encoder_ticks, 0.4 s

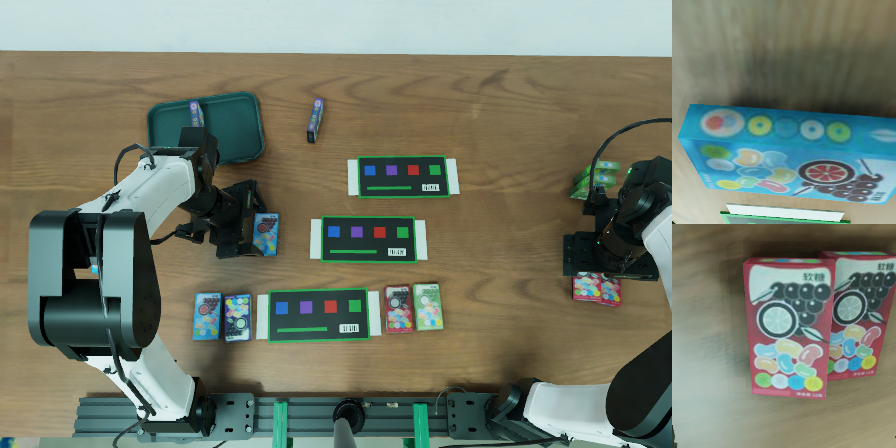R joints -26 92 60 -55 16 -19, 233 -420 93, -8 -27 -96, -14 -95 28, 80. L joints -2 112 68 -50 29 -89, 320 169 38, -6 -46 -89, 100 -1 -7, 89. Camera 65 32 799, 33 -1 -94, 0 -100 1
1750,3095,2734,1424,2233,1836,80,2030,3326,2816,1480,2373,1035,89

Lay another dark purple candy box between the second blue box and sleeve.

1750,3095,2734,1424,2233,1836,80,2038,3332,2986,1360,2292,1196,82
